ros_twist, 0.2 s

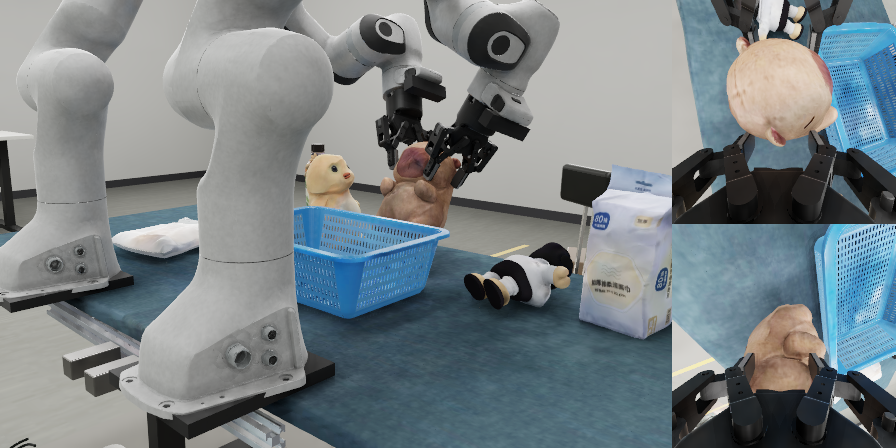R 531 -146 179, -15 46 -87, -92 25 30, 59. L 561 -33 186, -33 -35 -88, -94 22 26, 59. Camera -433 -838 342, 69 70 -21, 71 -70 0

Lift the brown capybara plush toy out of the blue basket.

right_twist: {linear: {x: 0.017, y: -0.005, z: -0.087}, angular: {x: 0.00, y: -0.01, z: 0.01}}
right_gripper: {position: 0.059}
left_twist: {linear: {x: 0.015, y: -0.004, z: -0.084}, angular: {x: 0.00, y: 0.00, z: 0.00}}
left_gripper: {position: 0.059}
